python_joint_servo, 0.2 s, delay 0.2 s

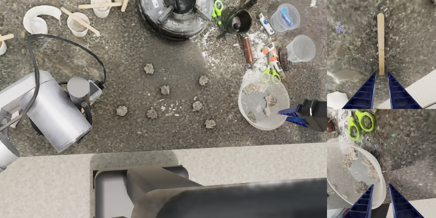R joints 21 -49 -22 -120 -75 84 -57, 205 -353 52, 20 32 -93, -49 -79 -38, 34. L joints -6 66 -28 -134 50 88 82, 192 286 16, 1 0 -100, -71 -70 0, 26. Camera 147 204 734, 11 -25 -96, -4 -97 24
right.servo_j([0.364, -0.858, -0.376, -2.087, -1.317, 1.475, -0.987])
right.gripper.move(0.034)
left.servo_j([-0.099, 1.151, -0.494, -2.335, 0.865, 1.527, 1.438])
left.gripper.move(0.026)

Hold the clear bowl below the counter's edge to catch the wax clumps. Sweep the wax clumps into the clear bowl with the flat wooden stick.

right.servo_j([0.362, -0.857, -0.373, -2.084, -1.314, 1.474, -0.988])
right.gripper.move(0.033)
left.servo_j([-0.099, 1.148, -0.499, -2.329, 0.860, 1.524, 1.441])
left.gripper.move(0.025)
